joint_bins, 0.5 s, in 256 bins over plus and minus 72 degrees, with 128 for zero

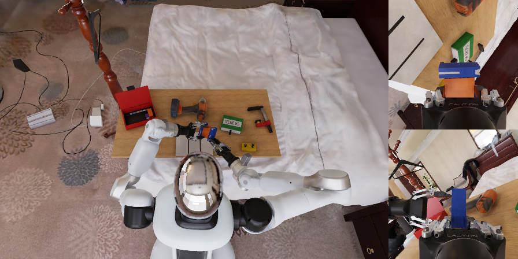R joints -159 -21 81 130 96 41 10, 438 -66 269, 78 62 -12, 46 -68 -57, 30. L joints 34 -64 -12 -110 -164 4 -74, 472 -35 279, 27 -84 -47, 62 -22 75, 60. Camera -168 6 1376, 51 2 -86, 5 -100 1

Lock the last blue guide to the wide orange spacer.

128 124 129 126 129 129 130 132 128 128 128 128 128 127 128 48
